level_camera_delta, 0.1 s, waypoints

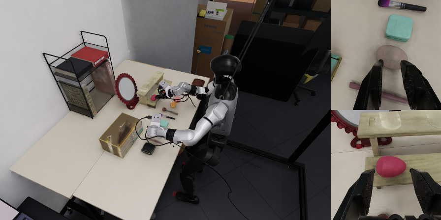R -49 865 998, -75 52 42, 48 -1 87, 47. L -46 908 741, 11 71 70, 99 -1 -14, 23. Camera 974, 0 71 70, 100 0 0

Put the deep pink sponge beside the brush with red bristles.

R495506503500500500525 L500499500500500500501
